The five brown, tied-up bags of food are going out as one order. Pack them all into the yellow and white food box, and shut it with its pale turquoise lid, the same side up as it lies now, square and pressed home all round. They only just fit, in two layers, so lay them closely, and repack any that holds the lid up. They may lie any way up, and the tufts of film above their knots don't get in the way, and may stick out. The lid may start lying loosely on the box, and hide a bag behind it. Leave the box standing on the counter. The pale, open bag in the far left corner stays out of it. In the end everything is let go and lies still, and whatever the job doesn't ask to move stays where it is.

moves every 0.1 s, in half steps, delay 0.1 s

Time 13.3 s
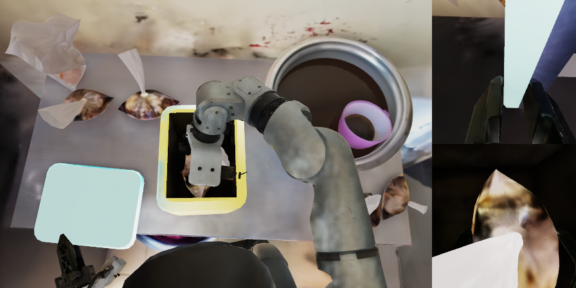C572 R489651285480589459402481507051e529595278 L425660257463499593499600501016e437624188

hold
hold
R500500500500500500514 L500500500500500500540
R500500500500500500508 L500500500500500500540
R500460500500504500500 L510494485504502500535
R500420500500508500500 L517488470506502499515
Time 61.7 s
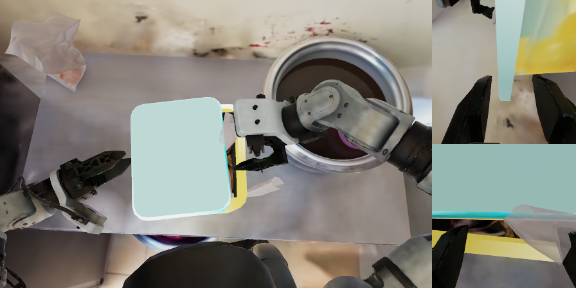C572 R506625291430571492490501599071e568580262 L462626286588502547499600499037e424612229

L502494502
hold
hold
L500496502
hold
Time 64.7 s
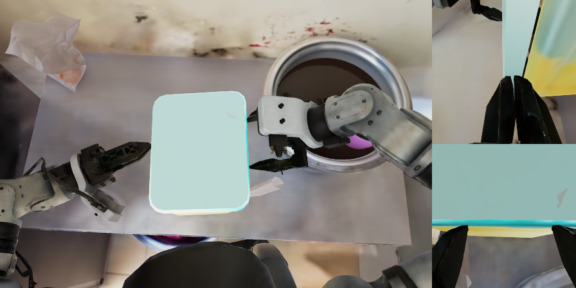C572 R513621291429571500499499600071e573579255 L473623290592501540499600500002e425611234

R485494490500494504500 L521492488501510494500
R483494490499494506500 L519492486501510494500
R485494490499494506500 L519492486501512494500
R483492490499492506500 L519492486501510494500
R483492490499492506500 L519494486501510494500
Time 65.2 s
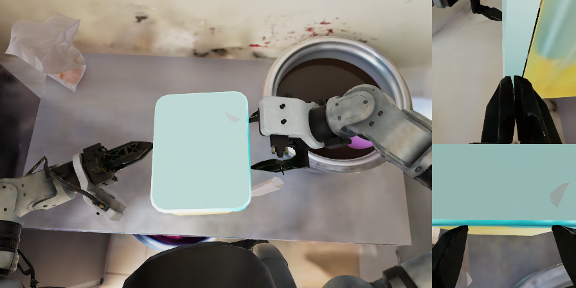C572 R513621291429571500500500600071e573579254 L473623290592500539500600500002e425611234

R483492492499492506500 L519494486500510496500
R483492492501494506500 L519492486500510496500
R483492492501492506500 L519492486501510494500
R483498492501492506500 L519492486501512494500
R483504490499492506500 L519494486501510494500
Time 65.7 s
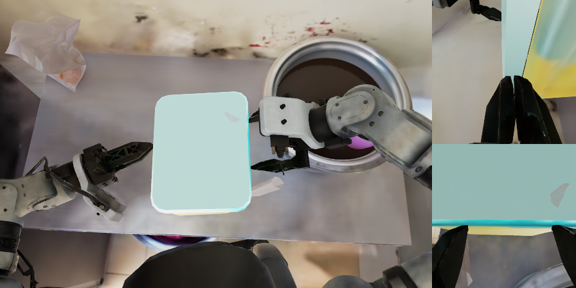C572 R513621291429571500500500600071e573579254 L473623290592501540499600499002e425611234

R483506490500492504500 L517496486501510494500
R483506490502492504500 L517498486501510494500
R485504492502494504500 L515498489500508496500
R488500495502496504500 L511500493500506498500
R494498497500498502500 L504502496500504500500
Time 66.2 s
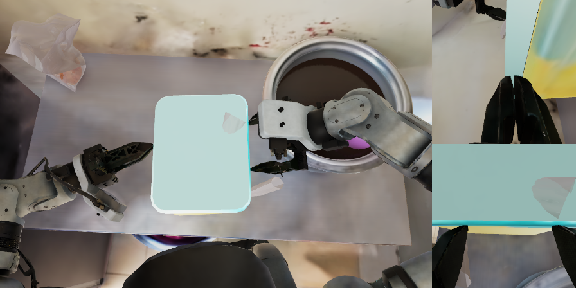C572 R513623290430571500500500600072e573579255 L473623290592500540500600500002e425612234

R498500500500500500500 L500504500500500502500
R506490501 L486502499500498500500
R514482499 L472500495500494500500
R504462498498498496500 L459500492500486500500
R492444501499500492500 L455500488500480500500
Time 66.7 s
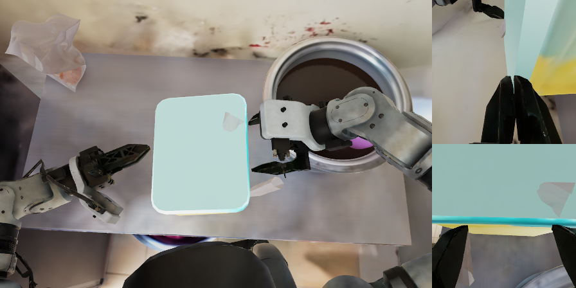C572 R514621290429571499498499600072e572578255 L470624289591501541500600499002e425611233

R462460498498502480500 L461496488502478498500
R440488496495506469500 L467488491504480496500
R430506495496506463500 L480488496504488496500
R434508498498508464500 L492490499504494498500
R444506500497510470500e417484548 L500494500
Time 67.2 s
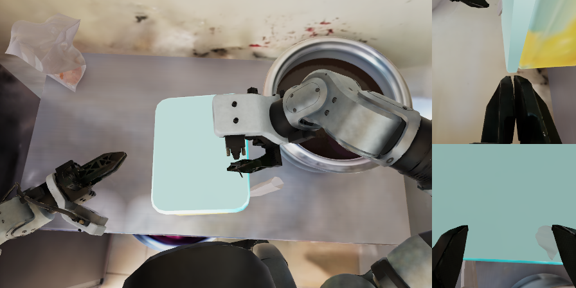C572 R500615288447585498494499600072e561572263 L462624287584501554499600499002e422608225

R451506503499510474500e422492539
R469512507500508484500
R481516508501508490500
R493512507500506496500
R498508504
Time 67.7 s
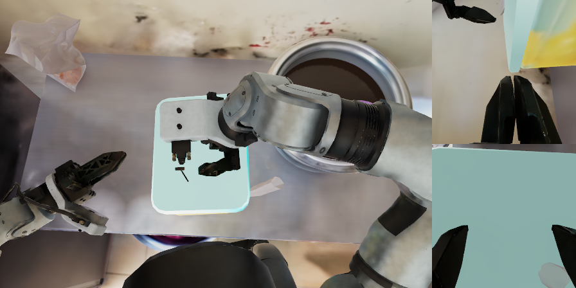C572 R492618288458591499497500600072e548570270 L462624287584501554499600499002e422607224

R502502504
R502502504
hold
hold
hold
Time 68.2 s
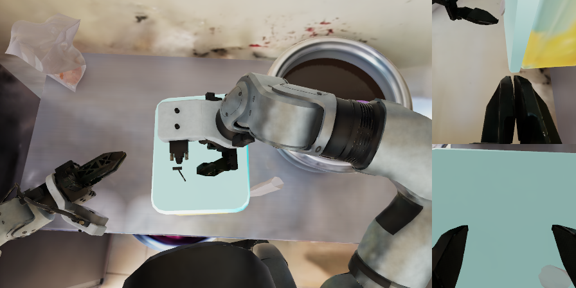C572 R492618288458591499498500600072e548570270 L462624287584501554500600499002e422607224

hold
hold
hold
R502506500
R504510498
R506514499
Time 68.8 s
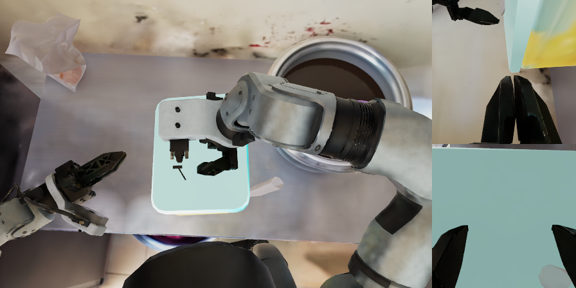C572 R493619289459591499499500600072e548571270 L462624287584501554500600499002e422607224

R504514498
R506518497498498500500
R509522495496500496500
R511524493497500494500
R513532489493500491500
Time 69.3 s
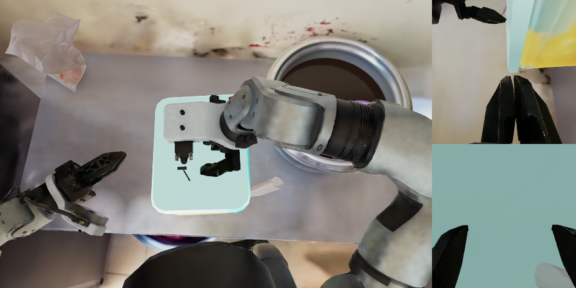C572 R493622289459591499499500600072e549572271 L462624287584501554500600499002e422607224

R517538488491500489500
R519540488491500489500
R500500500500500500500
R500500500
R502502496
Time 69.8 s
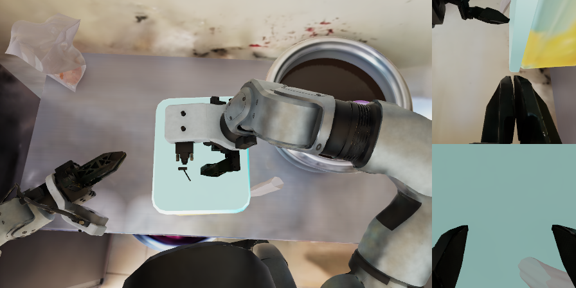C572 R494623289459591499500500600071e549573271 L462624287584501554500600499002e422607224

hold
R500504496
R512476497498500502510 L494498499500496500540
R524448496498500504510 L486496497500494500540
R554442499500498516506 L482494496500492500540
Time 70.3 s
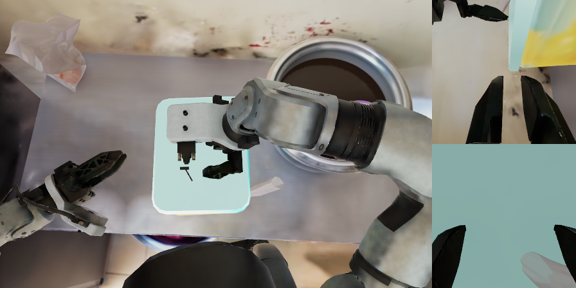C572 R496619288458591498500503600080e553573268 L461624287583501556499600499034e422607223

R578454502503498528500 L482494496500490498540
R583468498503494534500 L482494496500490498535
R573476493505490533500 L484492498502492498520
R557482494505490527500 L490494499502496500507
R549486495504492522500 L496496500
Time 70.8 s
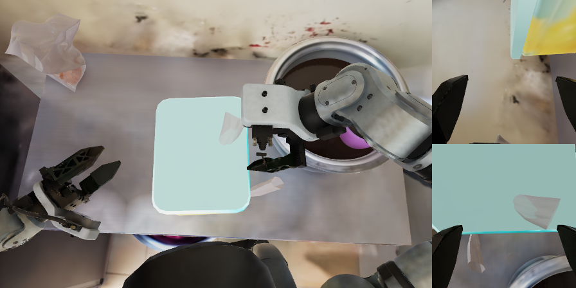C572 R514611290438578500503502600081e569575257 L457623286579501561500600499081e421604221

R523492494503492512500
R508496497501494506500
hold
hold
hold
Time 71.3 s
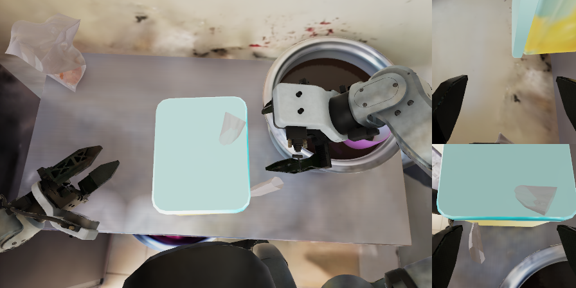C572 R517610289433574498499501600081e573577252 L457622286579501561500600500081e421604220

hold
hold
hold
hold
hold
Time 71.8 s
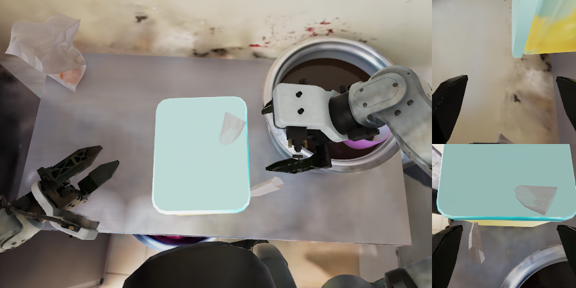C572 R517610289433574498499501600081e573577252 L457622286579501561500600500081e421604220

hold
hold
hold
hold
hold
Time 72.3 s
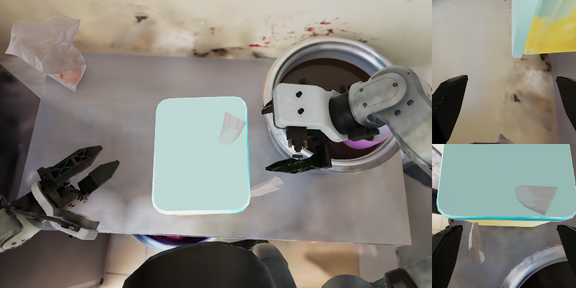C572 R517610289433574498499501600081e573577252 L457622286579501561499600500081e421604220

hold
hold
hold
hold
hold
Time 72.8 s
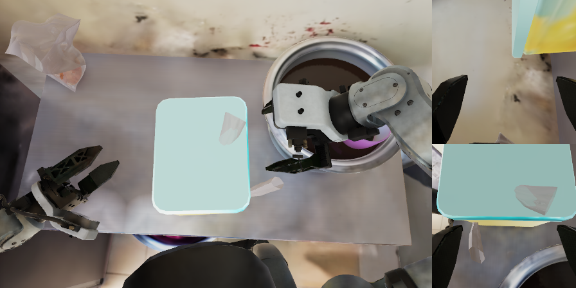C572 R517610289433574498499501600081e573577252 L457622286579501561499600500081e421604220

done
